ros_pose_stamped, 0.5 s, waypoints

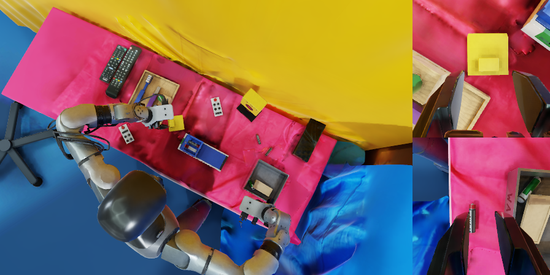R 212 -260 72, -6 34 -94, 98 21 1, 22. L 260 171 66, 33 -36 -87, -71 -70 2, 44. Camera 184 -74 1131, 11 8 -99, 62 -78 0
right_pose: {position: {x: 0.2119, y: -0.2603, z: 0.0725}, orientation: {x: -0.616, y: -0.768, z: -0.116, w: 0.133}}
right_gripper: {position: 0.0217}
left_pose: {position: {x: 0.2596, y: 0.1711, z: 0.0658}, orientation: {x: 0.892, y: -0.373, z: 0.231, w: 0.108}}
left_gripper: {position: 0.0443}

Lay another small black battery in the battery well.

right_pose: {position: {x: 0.2046, y: -0.2719, z: 0.0630}, orientation: {x: -0.621, y: -0.764, z: -0.105, w: 0.139}}
right_gripper: {position: 0.0225}
left_pose: {position: {x: 0.2597, y: 0.1712, z: 0.0658}, orientation: {x: 0.892, y: -0.373, z: 0.231, w: 0.108}}
left_gripper: {position: 0.0445}
